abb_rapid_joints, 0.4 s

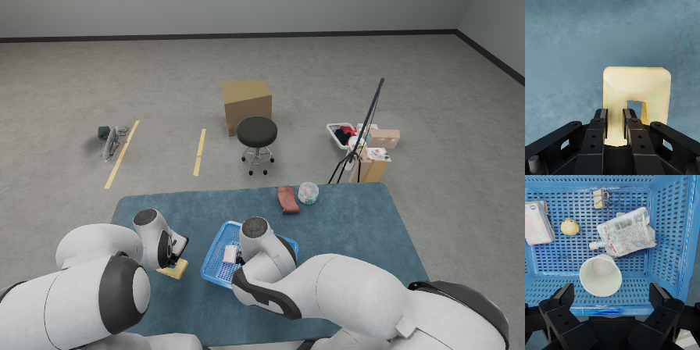R joints 32 -20 10 -162 6 142 14, 268 -13 161, 0 0 -100, -37 -93 0, 85. L joints 4 -6 8 -163 2 157 75, 355 320 88, -1 0 -100, -94 35 1, 15. Camera -53 -18 1082, 64 -3 -77, -4 -100 0
T_ROB_R: MoveAbsJ [32.0,-20.3,10.2,-162.1,5.7,141.7,13.9], vmax, fine, tool0;
T_ROB_R: g_MoveTo 84.9;
T_ROB_L: MoveAbsJ [3.7,-5.5,7.7,-162.8,1.9,157.1,75.4], vmax, fine, tool0;
T_ROB_L: g_MoveTo 15.2;

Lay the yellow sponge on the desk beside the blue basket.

T_ROB_R: MoveAbsJ [32.5,-16.8,11.3,-161.8,5.8,145.0,15.0], vmax, fine, tool0;
T_ROB_L: MoveAbsJ [4.1,-2.1,8.5,-162.1,1.1,159.8,77.4], vmax, fine, tool0;
T_ROB_L: g_MoveTo 0.0;
